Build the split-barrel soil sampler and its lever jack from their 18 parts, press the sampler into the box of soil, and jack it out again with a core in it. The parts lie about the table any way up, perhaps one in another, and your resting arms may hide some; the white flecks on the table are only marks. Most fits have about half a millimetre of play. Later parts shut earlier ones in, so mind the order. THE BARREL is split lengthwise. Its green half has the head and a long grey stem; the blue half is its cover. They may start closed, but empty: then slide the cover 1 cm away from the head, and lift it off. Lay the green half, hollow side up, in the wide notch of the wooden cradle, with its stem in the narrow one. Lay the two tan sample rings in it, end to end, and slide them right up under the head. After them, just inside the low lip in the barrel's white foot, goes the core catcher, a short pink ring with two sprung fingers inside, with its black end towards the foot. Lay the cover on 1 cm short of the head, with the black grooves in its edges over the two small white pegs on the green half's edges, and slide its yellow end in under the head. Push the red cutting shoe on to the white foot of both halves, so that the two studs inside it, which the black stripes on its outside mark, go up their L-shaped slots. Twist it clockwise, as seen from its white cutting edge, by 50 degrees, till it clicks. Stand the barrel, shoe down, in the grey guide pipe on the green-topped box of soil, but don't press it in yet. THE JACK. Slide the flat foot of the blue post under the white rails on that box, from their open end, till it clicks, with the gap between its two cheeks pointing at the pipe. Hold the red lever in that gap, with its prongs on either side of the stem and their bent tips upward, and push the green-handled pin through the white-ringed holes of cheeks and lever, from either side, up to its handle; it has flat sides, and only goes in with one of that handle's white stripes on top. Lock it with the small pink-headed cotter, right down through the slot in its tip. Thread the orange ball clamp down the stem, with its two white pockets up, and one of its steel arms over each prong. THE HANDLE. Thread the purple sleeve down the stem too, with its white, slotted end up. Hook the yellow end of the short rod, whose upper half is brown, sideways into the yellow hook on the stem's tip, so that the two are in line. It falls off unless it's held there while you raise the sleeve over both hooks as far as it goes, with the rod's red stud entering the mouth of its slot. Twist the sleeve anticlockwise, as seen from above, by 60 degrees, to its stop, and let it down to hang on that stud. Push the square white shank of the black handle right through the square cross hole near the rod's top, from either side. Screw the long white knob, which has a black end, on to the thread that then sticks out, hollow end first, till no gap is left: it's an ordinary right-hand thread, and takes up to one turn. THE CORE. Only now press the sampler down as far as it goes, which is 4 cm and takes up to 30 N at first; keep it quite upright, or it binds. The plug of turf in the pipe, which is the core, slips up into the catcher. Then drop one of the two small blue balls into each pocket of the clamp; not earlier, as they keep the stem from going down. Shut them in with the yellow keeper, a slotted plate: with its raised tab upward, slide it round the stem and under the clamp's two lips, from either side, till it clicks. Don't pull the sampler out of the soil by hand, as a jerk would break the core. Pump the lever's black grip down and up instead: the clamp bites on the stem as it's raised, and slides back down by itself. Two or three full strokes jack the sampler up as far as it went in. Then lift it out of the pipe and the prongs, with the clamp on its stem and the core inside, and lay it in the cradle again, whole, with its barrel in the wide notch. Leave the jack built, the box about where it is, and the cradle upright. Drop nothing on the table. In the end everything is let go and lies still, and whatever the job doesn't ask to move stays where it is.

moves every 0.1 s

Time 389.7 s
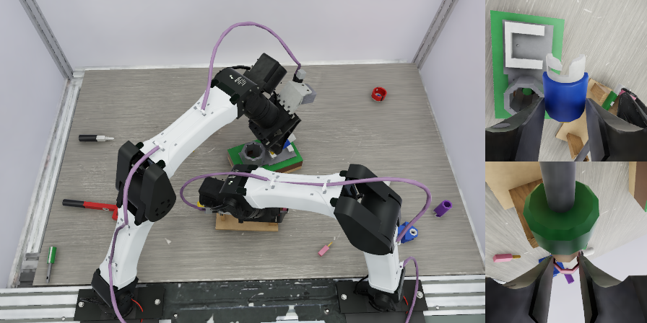C560 R521722348531587539501458591026 L518700380553583515546486412041

R500506501
R500505501
R500505501
R500504501
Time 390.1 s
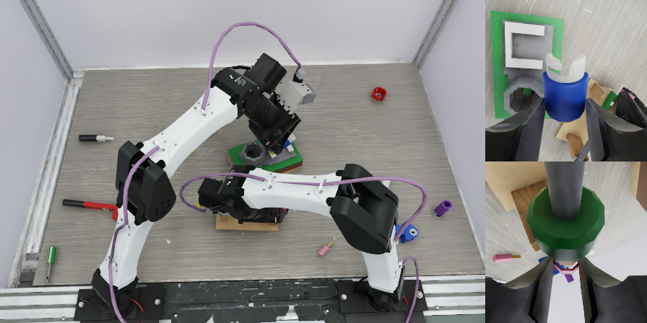C560 R521723348533586539501459591026 L518700380553583515546486412041

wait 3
R499502501
R499503501500501500490
R500503501
R500503501
R499503501
R499503501
R499503501
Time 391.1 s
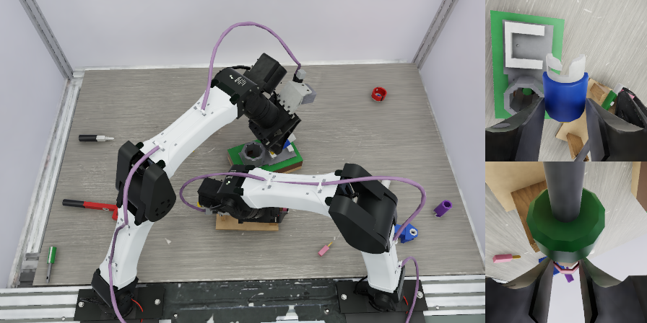C560 R521723348533586538501459591026 L518700380553583515546486412041

R500503501
R500502501
R499502501
R499502501
R499502501
R500502501
R499502501
R499502501
R499502501500501501514
R499502501500501501507
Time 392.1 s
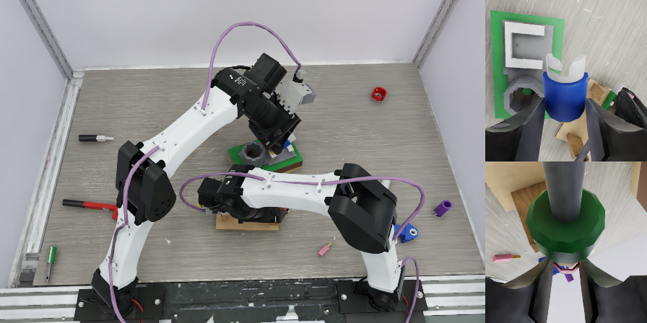C560 R521723349533586538501459591031 L518700380553583515546486412041

R499502501500501501505
R499500498
R499500497
R499500497
R499500497
R499500497
R499500497
R499500497
R499500498
R500500498
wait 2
R497494499500499501500
R494487500501499502500
R494480500
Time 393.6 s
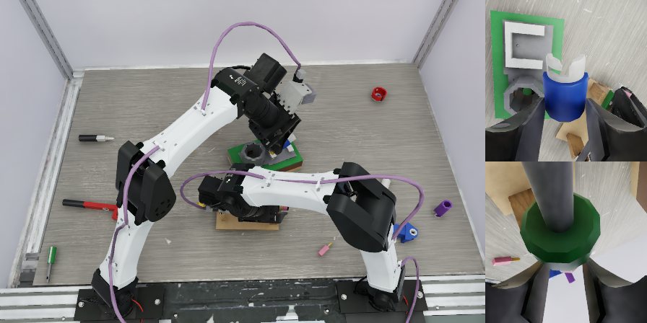C560 R521724349533586538503459591033 L518700380553583515546486412041

R495472500
R492465496502497501500
R492460491504495500500
R485463481506491500500
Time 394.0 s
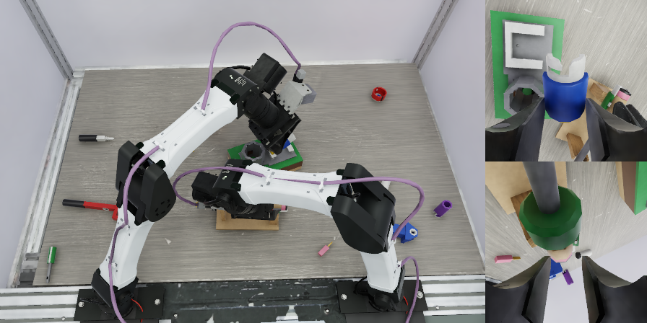C560 R516719349528587540502457590033 L518700380553583515546486412041

R481467472509488500500
R485472474509489499500
R485475473510489500500
R484476474510490501500
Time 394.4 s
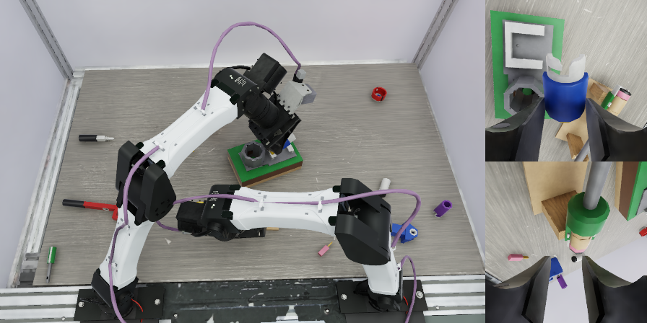C560 R508716338520585548491453588033 L518700380553583515546486412041

R486477477510491502500
R483478473511490503500
R483480470511490504500
R484481473510491505500
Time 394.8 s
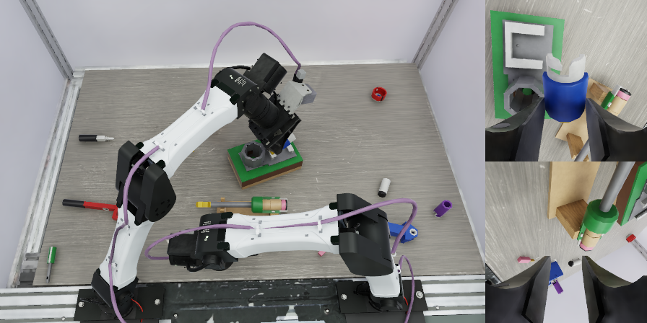C560 R501715328511583555483447583033 L518700380553583515546486412041

R484482473510491506500
R486483476509492506500
R488484479508493506500
R491484483507495505500
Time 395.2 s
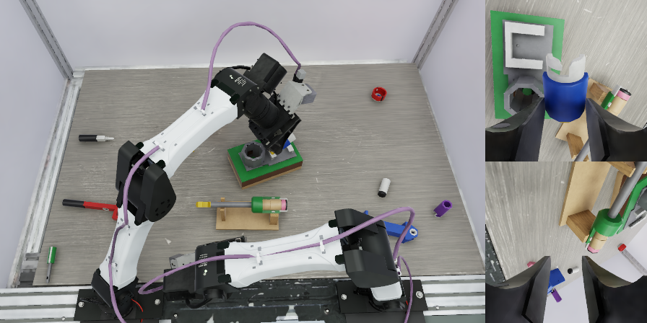C560 R497714319502581558478444580033 L518700380553583515546486412041

R493485487507496504500
R496485491506497503500
R497485492506497503500
R498486493506497502500
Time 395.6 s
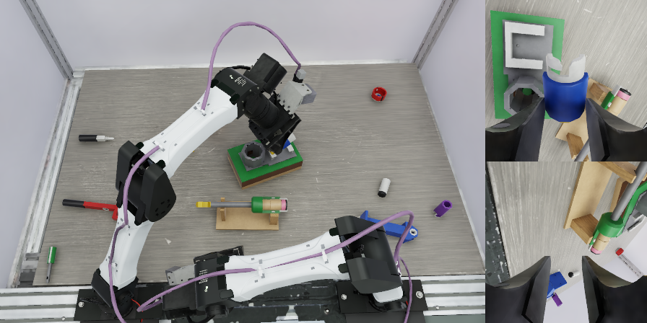C560 R495714313497580559477442578033 L518700380553583515546486412041

R498486495506498502500
R499487498505498501500
R499487498505498502500
R499487497505498502500
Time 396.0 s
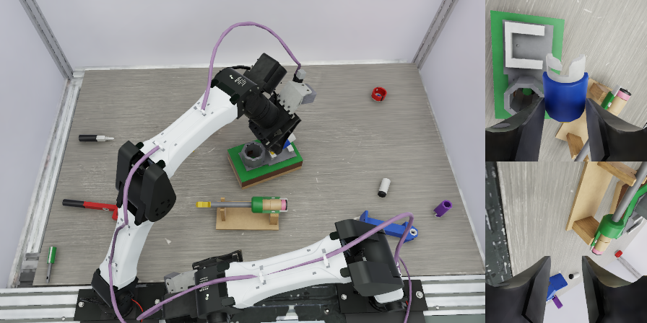C560 R494714311495580560476441577033 L518700380553583515546486412041

R499487497505498501500
R501487498505498501500
R501487502505499500500
R502487504505500500500
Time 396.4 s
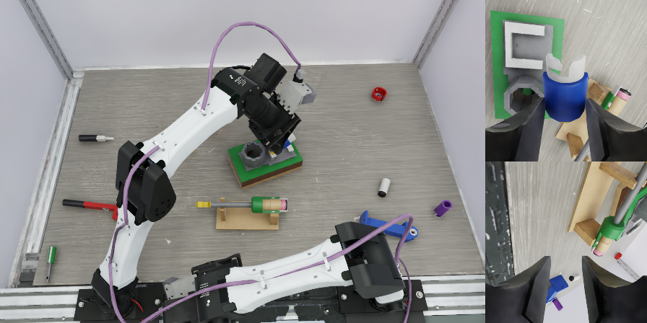C560 R494714309493580560476440577033 L518700380553583515546486412041

R502487504505500500500
R502487504505500500500
R502488504504500500500
R503491503503500499500
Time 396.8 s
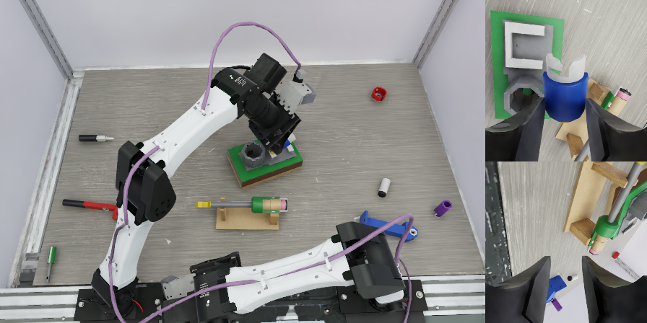C560 R493712310492578562477438575033 L518700380553583515546486412041

R504494502
R503496501
R502498500
hold
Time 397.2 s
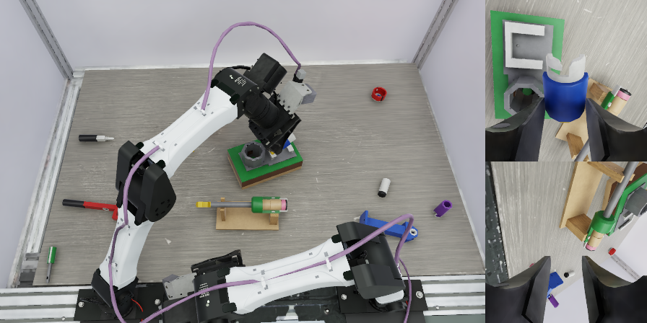C560 R494711311493577563476437574033 L518700380553583515546486412041

hold
hold
L500503496503501503490
L500506492506502506490
L502510482509505510490
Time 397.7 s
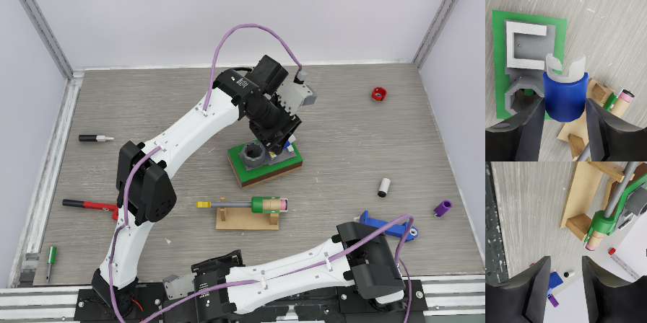C560 R494711311493577564476437574033 L518702379551585516547489412041

L503510471512508513490
L503504465515511513490
L501495464518513512490
L498489467520513510490
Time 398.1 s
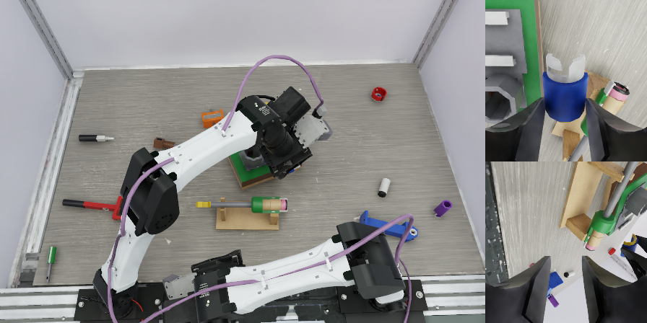C560 R494711311493577564476437574033 L521710368539590516538500408041

L495488470521513509490
L493491472521513510490
L491493473521513510490
L490495474520513510490
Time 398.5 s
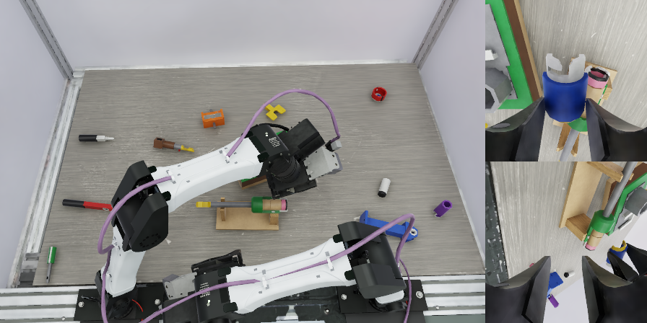C560 R494710311493577563476437574033 L521711355531591526521520404041

L488496475520513510490
L488497477518513508490
L490498481516512506490
L492498485513511504490
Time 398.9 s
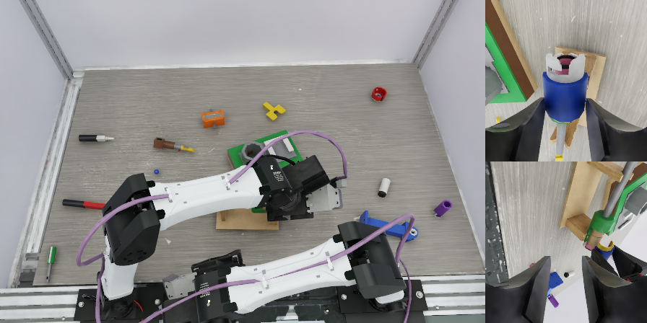C560 R494710311493577563476437574033 L519715346526591533505533406041

L494494493510507502490
L495496501508504500490
L495497506507502499490
L494499507506501499490
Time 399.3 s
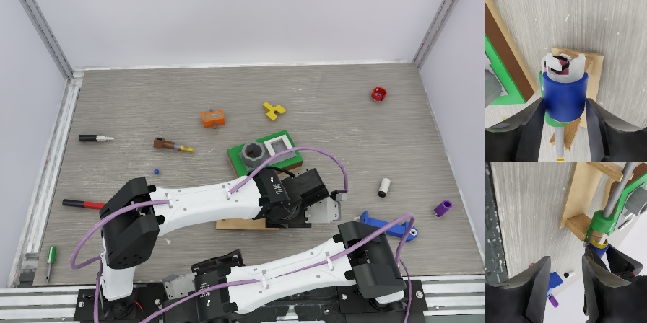C560 R494710311493577563476437574033 L519718344526590536500538407041

L495499506505501500490
L496497506504501499490
L496495505504501499490
L495498505503501500490
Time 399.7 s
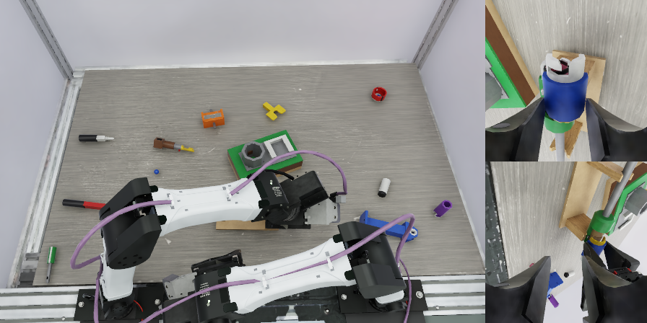C560 R494710311493577563476437574033 L519719345526589537499539408041

L495500504503501500490
L495500505
L494499504
L494497504
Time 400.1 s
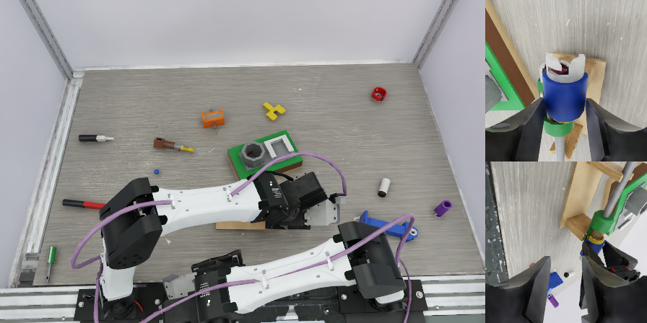C560 R494710311493577563476437574033 L520720345527588538499540408041

L494497504
L493497504
L493497504
L493497503
L494497503
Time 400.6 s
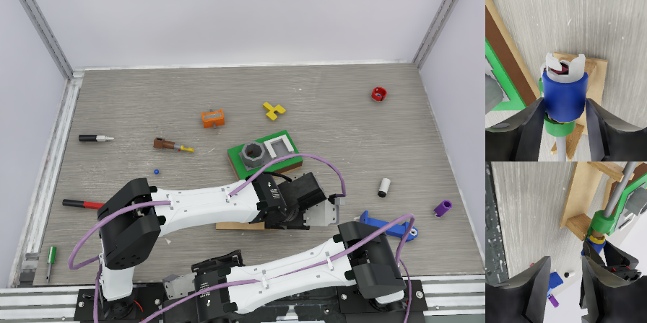C560 R494710311493577563476437574033 L519720345528588539498541409041

L495498503
L496497502
L498497501
L499497499
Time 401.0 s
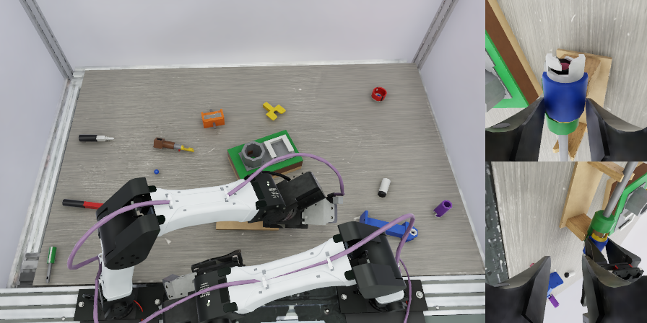C560 R494710311493577563476437574033 L518720346527588540498542409041

L499498499
hold
hold
hold
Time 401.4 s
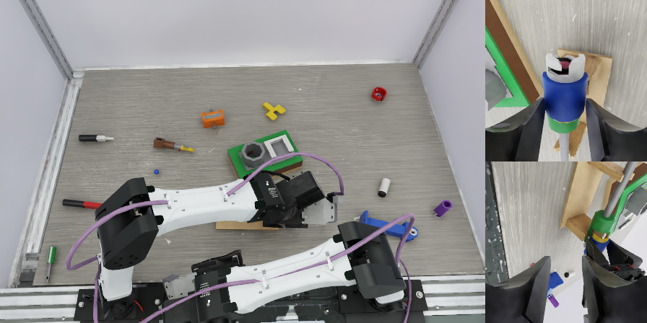C560 R494710311493577563476437574033 L518719346527588540498542409041

hold
hold
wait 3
L499502501501500500490
L498504503502500500490
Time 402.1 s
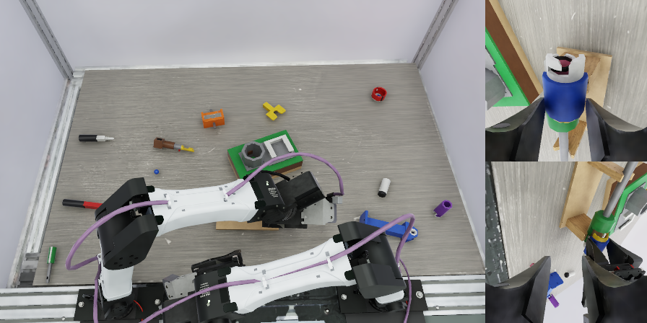C560 R494710311493577563476437574033 L517719346526588540498542409041

L498504503
L499504504503500500490
L500505505503500499490
L501506505503500499490
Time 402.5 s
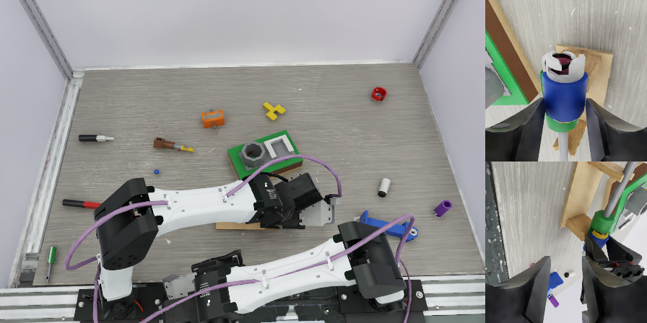C560 R494710311493577563476437574033 L516720346526588541498543410041

L501507504
L501507504
L501507503
L501507503
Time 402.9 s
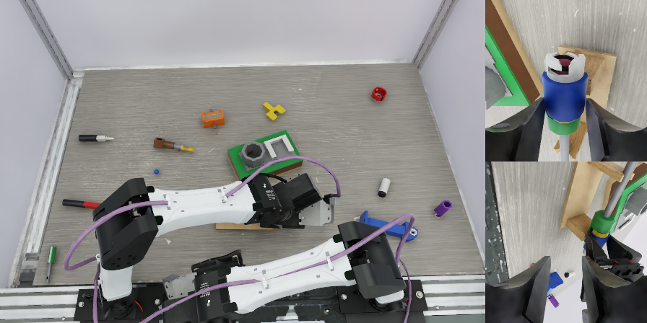C560 R494710311493577563476437574033 L517721347526587542498544410041

L501506502
L501506501
L501506501
L501506501
L501506501
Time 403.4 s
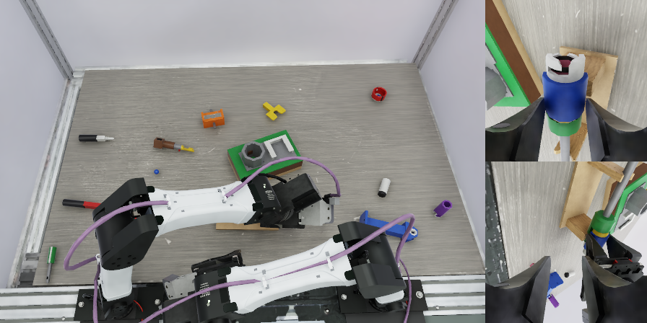C560 R494710311493577563476437574033 L517721347527587542498545410041

L501505500
L500505500
L500505499
L500504499
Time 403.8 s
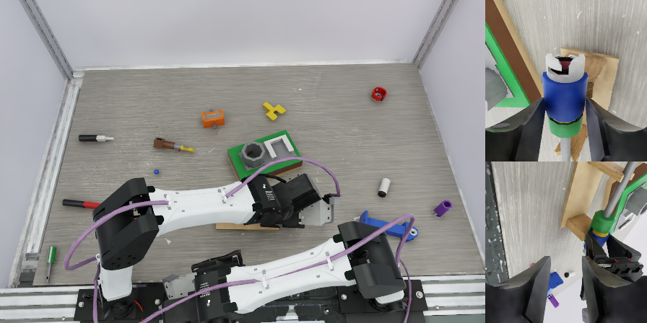C560 R494710311493577563476437574033 L517721348527586543498545411041

L500504499
L500504499
L499504499
L500503499
L499503500
L500503499
L500503499
L499503500
L499503499
L499503499
L499503499
L499503499
L499502499
L499502499
L499502499
L500502497
L501501495
L501501494499501500490
L500501494
L500501494
L500501494
L500501495
L500501495
L500501495
L500501495
L499501496
L499501497
L499501497
L499501497
L499501497
L499501497
L499501497
L499501497
L499501497
L499501497
L499501496
L499501496
L499501496
L499501496
L499501496
L499501496
L499501496
L499501496
L499501496
L499501496
L499501496
L499501496
L499501496
L499501496
L499501496
L499502495499501501490
L499502495
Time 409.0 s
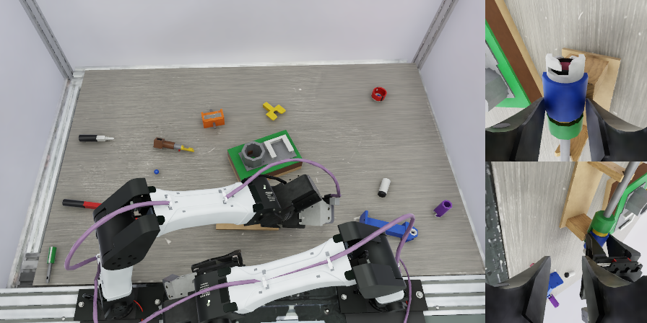C560 R494710311493577563476437574033 L517721348527586544499546411041

L499502495
L499502495
L499502495
L499502495
L499502495
L499502495
L499502495
L499502495
L499502495
L499502495
L499502495
L499502495
L499502495
L499502497
L499502500
L499503501498500501490
L498504501
L498504502
L498505502
L498505502
L499505502
L499505502
L499505501
L499504500
L500504500
L500504500
L500504500
L500504500
L500504500
L500504500
L500504500
L500504500
L499504500
L498504500
L498504500
L497504499
L497504499
L497504499
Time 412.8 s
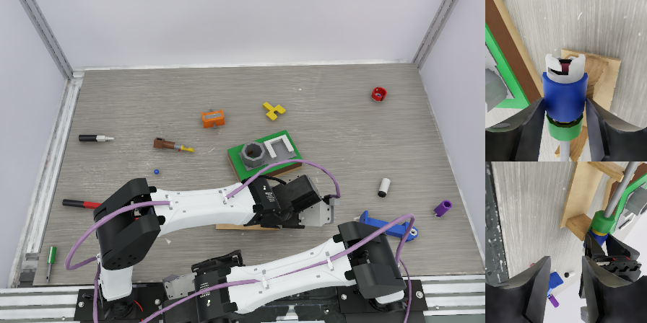C560 R494710311493577563476437574033 L517722348527586544498546411041

L497502500
L498501500
L498501500
L498501500
L498501500
L498501500
L498501500
L498501500
L498501500
L498501500
L498501500
L496501500499499501490
L495502500
L493502500
L490502500498499502490
L489502500
L488502500498499502490
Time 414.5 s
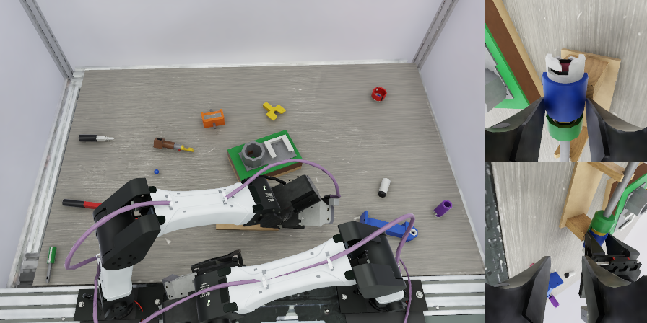C560 R494710311493577563476437574033 L517722348527586544498546411041

L489502500
L489502500498499502490
L489502500498499502490
L489502500498499503490
L489502500498499503490
L489502500498498503490
L490501500499499502490
L490501500499498502490
L489502500498498502490
L489502500498498503490
L489502500498499503490
L489502500498498503490
L490501500498498502490
L494499501
L498497501499499501490
L500495501499499500490
L500495501
L501496501496499500490
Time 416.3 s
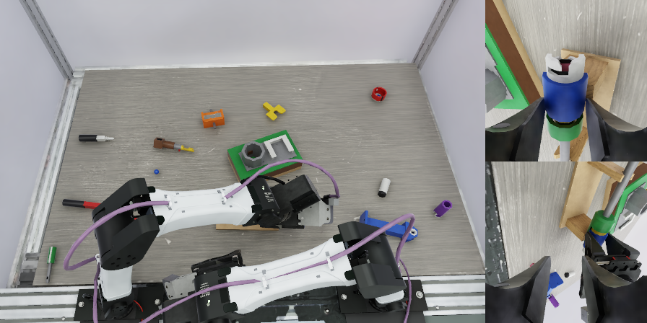C560 R494710311493577563476437574033 L517722348528586544498546411041

L502496500494499500490
L502496500492500500490
L501496499491500500490
L501496499491500500490
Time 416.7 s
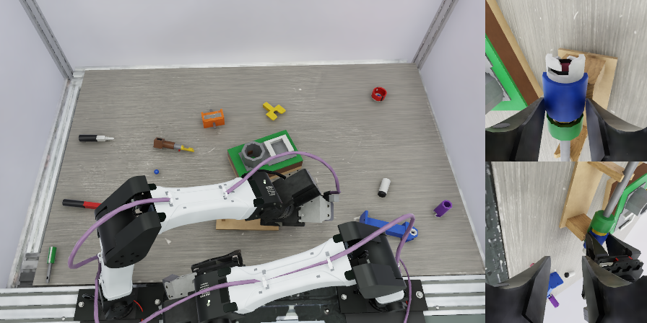C560 R494710311493577563476437574033 L517722348527588538498540408041

L501497499491500500490
L501497500491500500490
L501497500491500500490
L499499499491500500490
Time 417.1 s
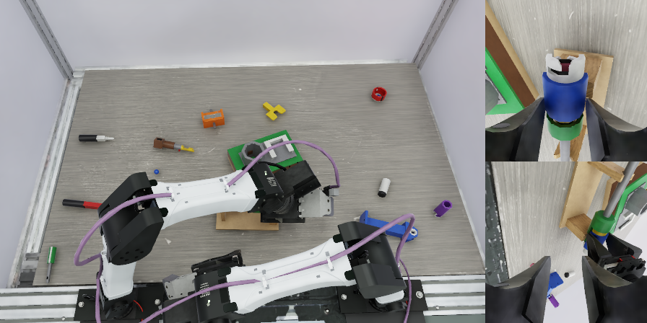C560 R494710311493577563476437574033 L517722348527591531498533406041

L497500499492500501490
L495502499493500502490
L494503500494499503490
L494503500495499503490
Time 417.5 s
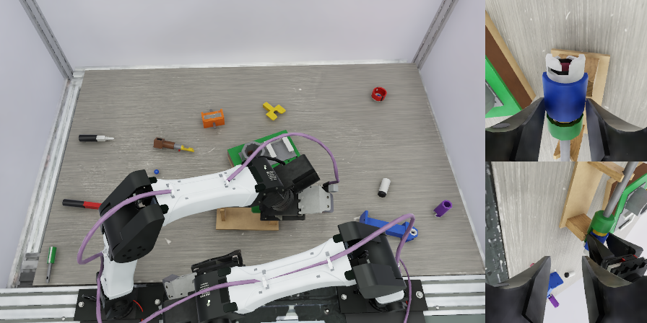C560 R494710311493577563476437574033 L517722348528592527499528404041

L495503500496499503490
L495503500497500503490
L495503500498500503490
L495503500498500503490
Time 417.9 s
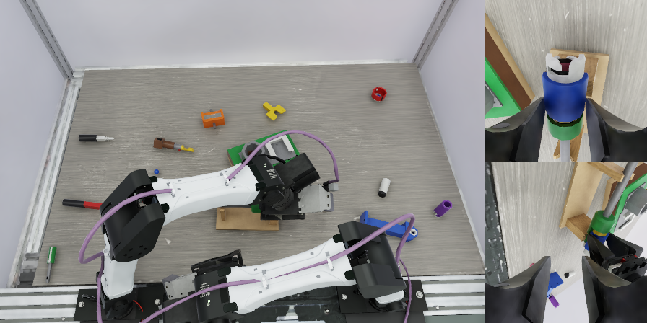C560 R494710311493577563476437574033 L517722348527593526499527404041

L495503500498499503490
L495503500498499503490
L495503500498500503490
L495503500498500503490
L495503500498499503490
L495503500498499503490
L495503500498499503490
L495503500498500502490
L495503500500500503490
L495502500502500503490
L495502500504499503490
L495502500506499503490
L494502501507499503490
L494502501508499503490
